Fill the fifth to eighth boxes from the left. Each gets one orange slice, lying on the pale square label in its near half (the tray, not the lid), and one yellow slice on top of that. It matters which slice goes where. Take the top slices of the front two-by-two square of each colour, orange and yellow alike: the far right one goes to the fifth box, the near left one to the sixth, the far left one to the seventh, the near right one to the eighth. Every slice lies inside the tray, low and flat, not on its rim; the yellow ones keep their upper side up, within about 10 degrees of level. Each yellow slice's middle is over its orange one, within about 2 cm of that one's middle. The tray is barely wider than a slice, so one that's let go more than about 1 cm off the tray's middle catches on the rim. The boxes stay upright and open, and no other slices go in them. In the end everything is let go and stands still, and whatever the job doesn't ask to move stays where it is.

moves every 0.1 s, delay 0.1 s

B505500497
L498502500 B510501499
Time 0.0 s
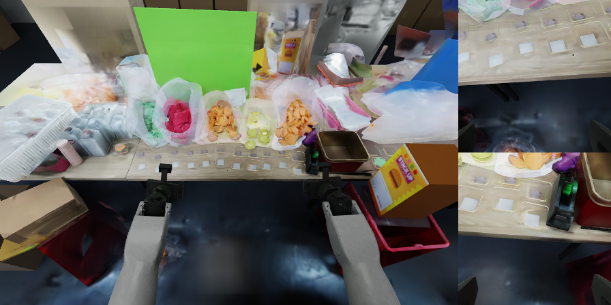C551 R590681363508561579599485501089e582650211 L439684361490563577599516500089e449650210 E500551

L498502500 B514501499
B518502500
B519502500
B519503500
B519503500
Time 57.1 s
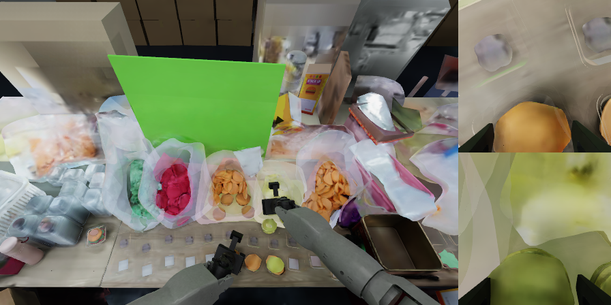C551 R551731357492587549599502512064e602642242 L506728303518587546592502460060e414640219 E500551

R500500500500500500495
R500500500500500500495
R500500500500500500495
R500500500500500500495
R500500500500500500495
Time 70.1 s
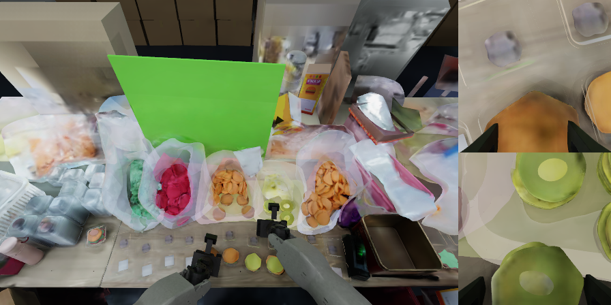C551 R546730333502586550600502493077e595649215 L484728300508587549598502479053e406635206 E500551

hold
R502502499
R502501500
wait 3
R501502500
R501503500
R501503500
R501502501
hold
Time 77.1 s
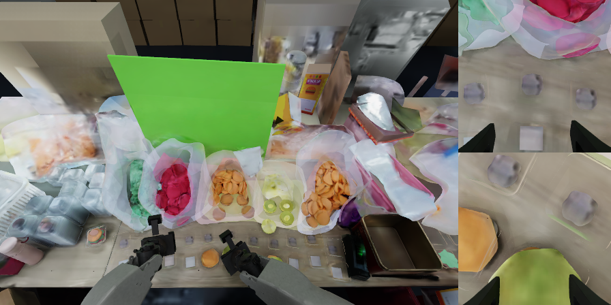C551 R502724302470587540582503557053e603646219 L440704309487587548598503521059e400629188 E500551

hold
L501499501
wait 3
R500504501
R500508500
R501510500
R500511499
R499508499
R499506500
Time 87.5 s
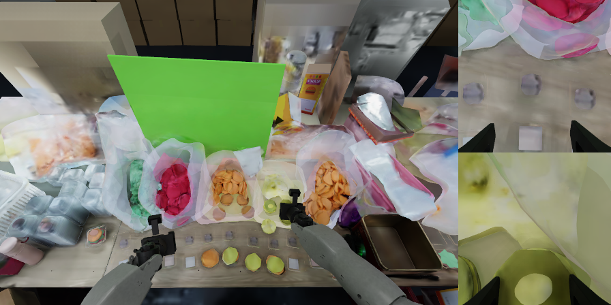C551 R570730357500571570600503496053e608643228 L440704309487587548598503521059e400629188 E500551

R496473498
R496466496
R479474484500495500500
R461485473500489500500
R449497464499485500500
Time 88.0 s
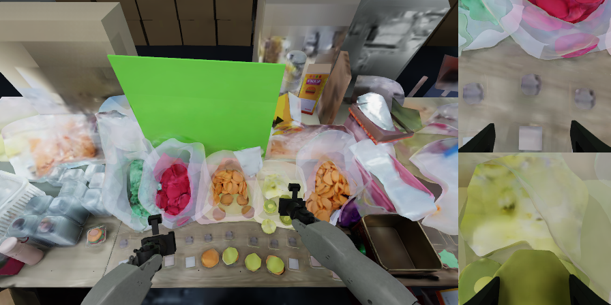C551 R565717355497570572600503501053e612642225 L440704309487587548598503521059e400629188 E500551

R445502460499484500500e498503482
R447502463499484500500e496503484
R447501464499485500500
R444501464499484501500
R445499467500485501500
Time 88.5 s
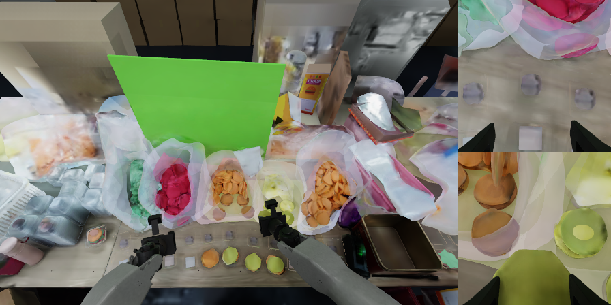C551 R538718336478571567596503528053e612643218 L440704309487587548598503521059e400629188 E500551

R447499468500485500500
R446499468500485500500
R445497469501484501500
R446497470501484501500
R446497470500485500500e483506501
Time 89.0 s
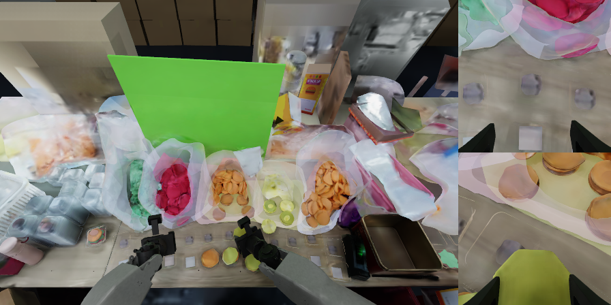C551 R511718317460571558584504554053e609644218 L440704309487587548598503521059e400629188 E500551

R446497471500485500500e480507501
R445497471500490501500
R450500470500495501500
R461505478
R470512482
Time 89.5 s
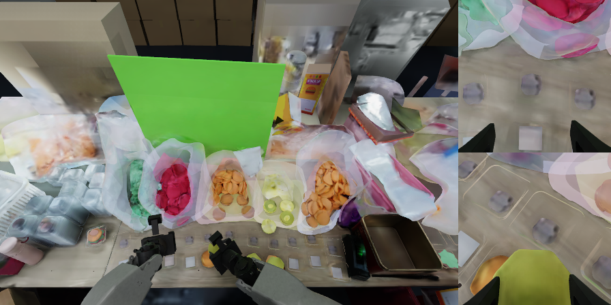C551 R486717304450570551573503568053e600647218 L440704309487587548598503521059e400629188 E500551

R485517490
R496517497
R501510501
R502505501
hold
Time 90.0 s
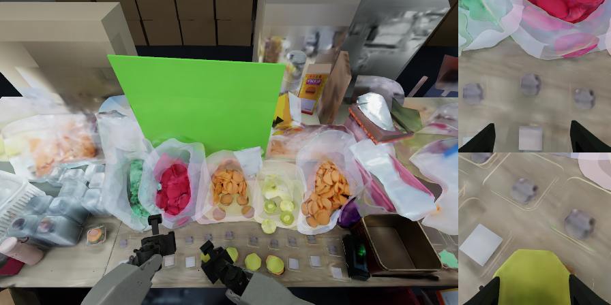C551 R481724299450571550573503568053e594649216 L440704309487587548598503521059e400629188 E500551

hold
hold
R501502501
R501506501
R501507500
R501508500
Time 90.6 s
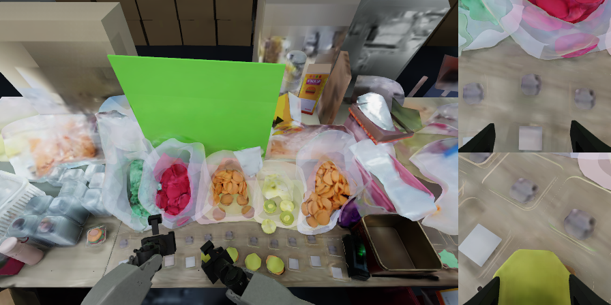C551 R481725299450570550573504568053e594649216 L440704309487587548598503521059e400629188 E500551

R500505501
R500504501
hold
hold
hold
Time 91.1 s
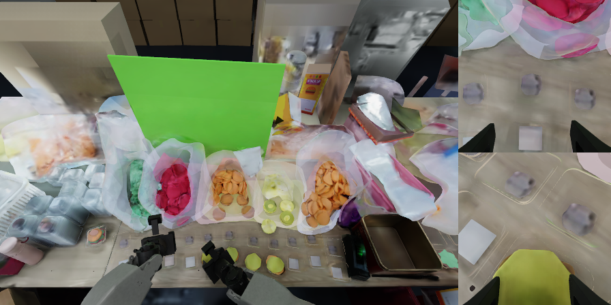C551 R481727299450571550573503568053e593649217 L440704309487587548598503521059e400629188 E500551

hold
R499499501500500500514
R500500500500500500507
R500500500
hold
hold
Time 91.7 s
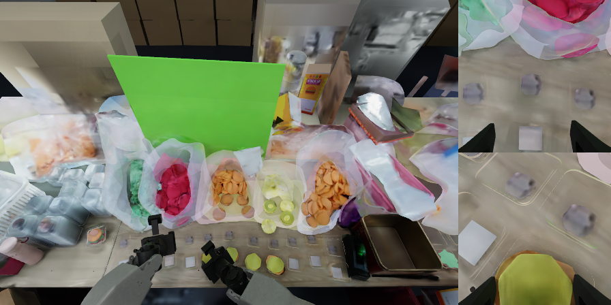C551 R481727299450570550573503568060e593649217 L440704309487587548598503521059e400629188 E500551

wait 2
R500490500
R500481500
R507468497498503499500
R517462496496508497500
R535461489493512496500
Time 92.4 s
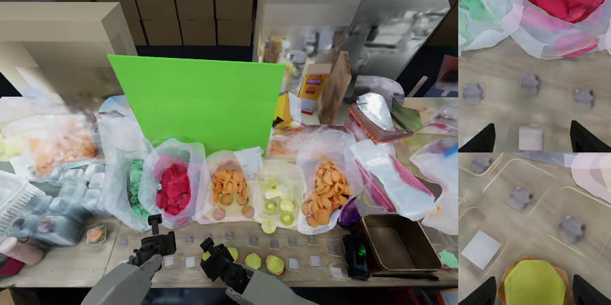C551 R482718300452572551575503566060e596648214 L440704309487587548598503521059e400629188 E500551

R545464480491514495500
R553466477490515495500
R554467476490515495500
R549468478490514495500
R542470478491513496500
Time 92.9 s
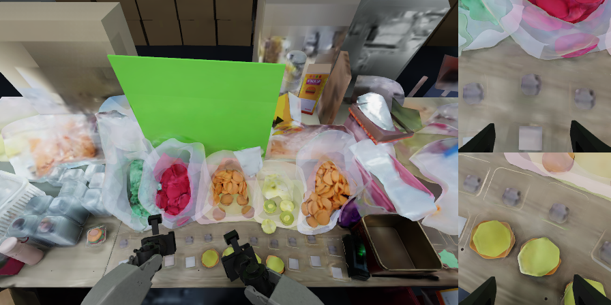C551 R507699296473582550590503544060e603645198 L440704309487587548598503521059e400629188 E500551

R532475481494508498500
R526479483497503500500e519489483
R520487487e526489494
R522491495
R514495499
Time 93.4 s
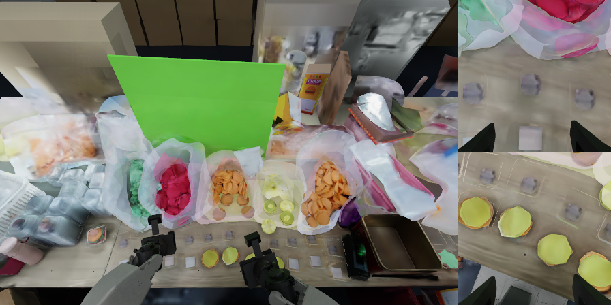C551 R522688289480587546594503535060e608642187 L440704309487587548598503521059e400629188 E500551

R503497498
R499501497
R499502497
R499501498
R499500498
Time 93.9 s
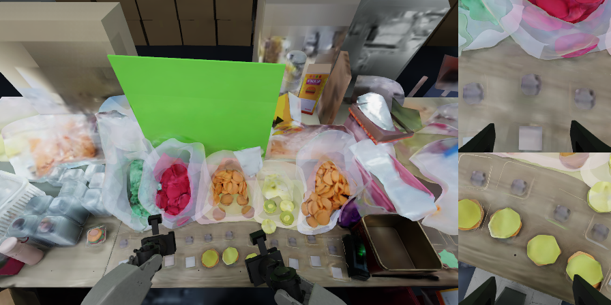C551 R524687290481586547594502534060e610641187 L440704309487587548598503521059e400629188 E500551

R499500498
hold
hold
hold
hold
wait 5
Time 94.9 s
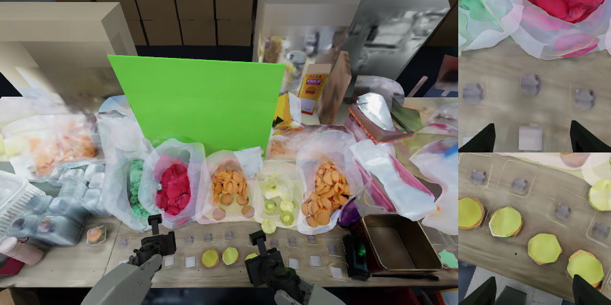C551 R524687290481586546594502534060e610641187 L440704309487587548598503521059e400629188 E500551

hold
hold
hold
hold
hold
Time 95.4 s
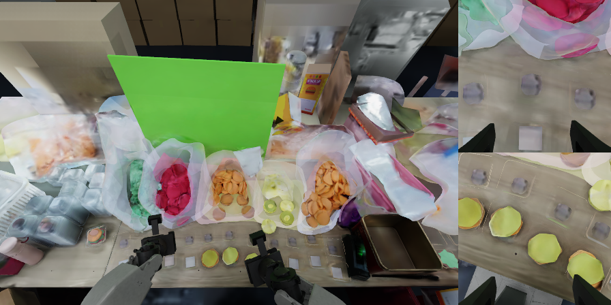C551 R524687289481586546594502534060e610641187 L440704309487587548598503521059e400629188 E500551

hold
hold
hold
hold
hold
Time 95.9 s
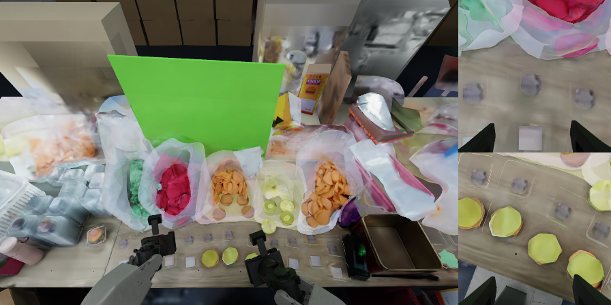C551 R524687289481586546594502534060e610641187 L440704309487587548598503521059e400629188 E500551

done
